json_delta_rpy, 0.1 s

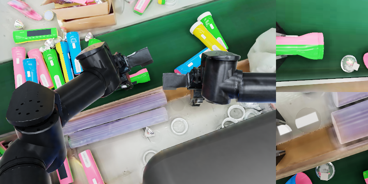R 327 -204 14, 0 0 -100, 94 -35 0, 48. L 460 3 1, 1 -26 -96, -100 -1 -1, 31. Camera 137 71 916, 28 -10 -95, -32 -95 0

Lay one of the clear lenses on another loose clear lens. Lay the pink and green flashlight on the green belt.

{"right": {"position": {"x": 0.1, "y": -0.3, "z": 0.3}, "grip": 0.41}, "left": {"grip": 0.25}}
